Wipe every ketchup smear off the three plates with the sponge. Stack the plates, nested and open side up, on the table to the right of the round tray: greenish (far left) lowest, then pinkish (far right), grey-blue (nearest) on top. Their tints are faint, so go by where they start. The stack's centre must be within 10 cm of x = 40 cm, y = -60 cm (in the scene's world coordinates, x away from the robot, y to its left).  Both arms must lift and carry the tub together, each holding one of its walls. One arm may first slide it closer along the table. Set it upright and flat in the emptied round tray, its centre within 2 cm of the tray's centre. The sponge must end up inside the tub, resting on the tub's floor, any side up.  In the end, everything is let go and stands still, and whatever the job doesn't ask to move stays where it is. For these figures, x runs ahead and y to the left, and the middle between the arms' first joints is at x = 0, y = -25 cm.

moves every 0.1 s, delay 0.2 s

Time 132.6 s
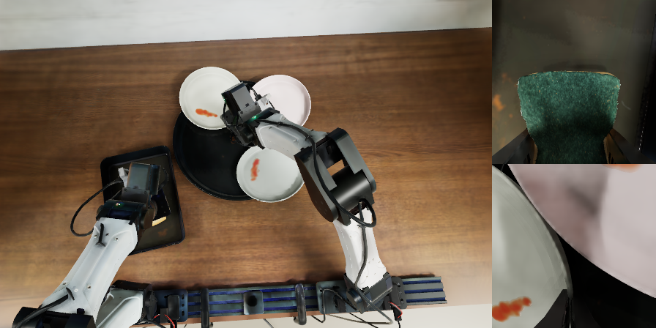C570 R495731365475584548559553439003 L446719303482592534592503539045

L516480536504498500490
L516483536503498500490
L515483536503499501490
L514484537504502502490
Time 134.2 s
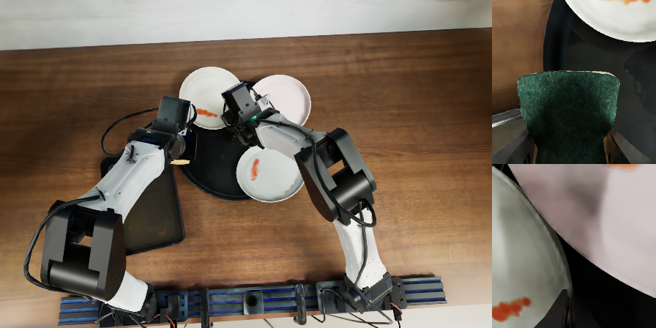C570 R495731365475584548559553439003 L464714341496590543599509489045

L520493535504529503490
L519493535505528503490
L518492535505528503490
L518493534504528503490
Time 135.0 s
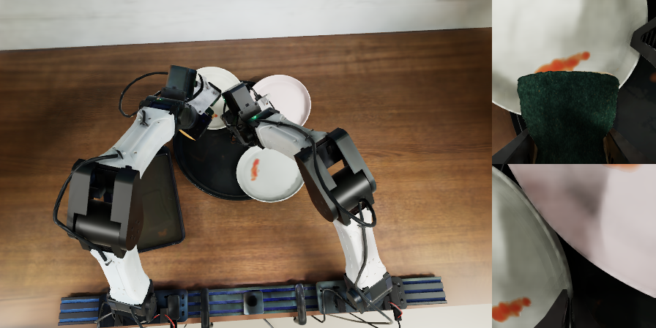C570 R495731365475584548559553439003 L474715359514590541577516438045

L519495532504528502490
L518495532504528502490
L518496531504528502490
L514503527504523501490
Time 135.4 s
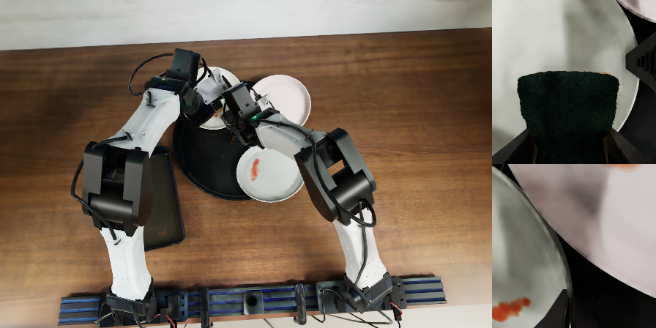C570 R495731365475584548559553439003 L479716368522591536557518420045

L510511523505518500490
L505517516503511499490
L502520513502507498490
L501516513503504498490
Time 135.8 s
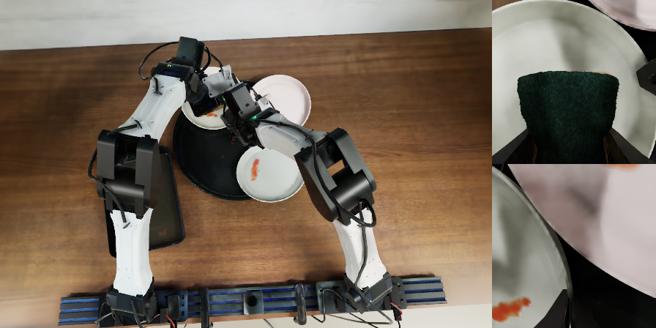C570 R495731365475584548559553439003 L482721373526591532539520410045

L501514513502502497490
L498513507
L495514503
L487508502
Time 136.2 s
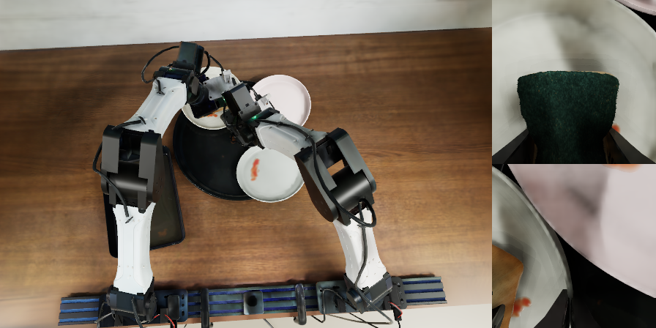C570 R495731365475584548559553439003 L481727376527590533537522410045

L480507500
L479504509
L478502519
L482504511500498502490
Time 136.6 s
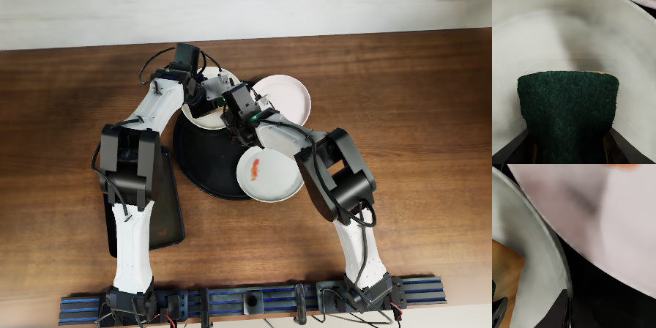C570 R495731365475584548559553439003 L480727376532589533535521409045

L489510498501498502490
L501514485
L509514477497498502490
L502512484496498502490
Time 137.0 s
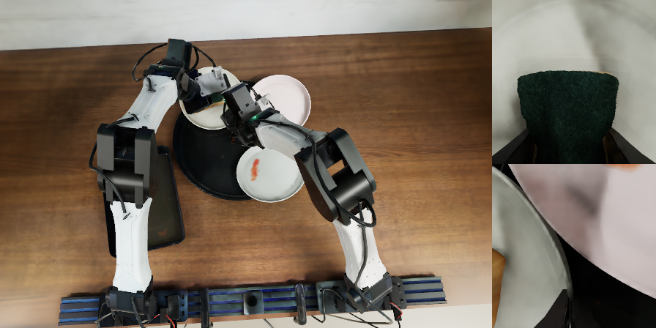C570 R495731365475584548559553439003 L477726379532588536536524410045

L495511492495498502490
L490505503496498502490
L488499511496498501490
L491486513
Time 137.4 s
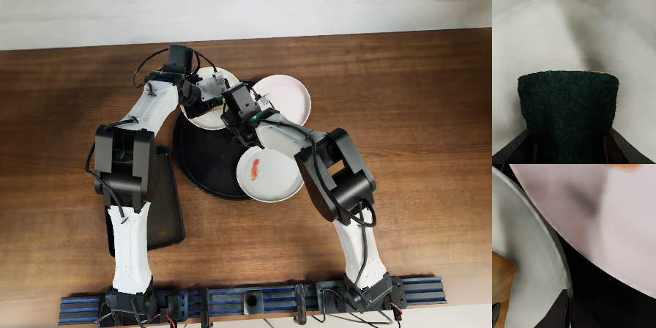C570 R495731365475584548559553439003 L477727376530589534536523409045

L494472513
L488464505503499500490
L483460499504499500490
L482464497504499500490
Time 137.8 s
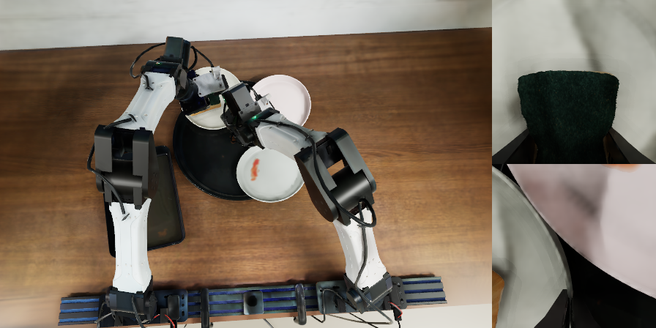C570 R495731365475584548559553439003 L475723376529591530537518409045

L477456494506499499490
L470455490506499500490
R502500501 L469460488504499500490
R500487503 L468458485504501499490
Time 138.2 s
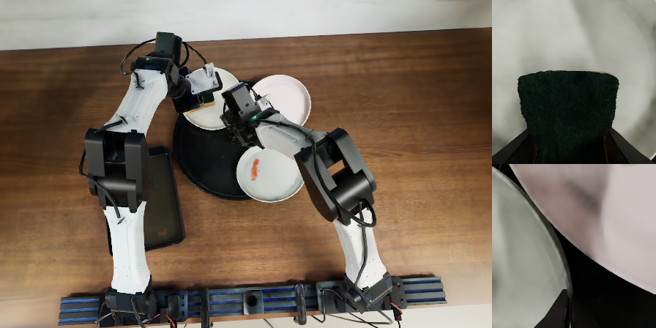C570 R495731365474584548558553439003 L468716373528591530537518409045

R498474505 L468458480504502499490
R497460506 L469458480504502498490
R495449509503500502498 L472458483505502498490
R493448512506500504498 L486468491505502498490
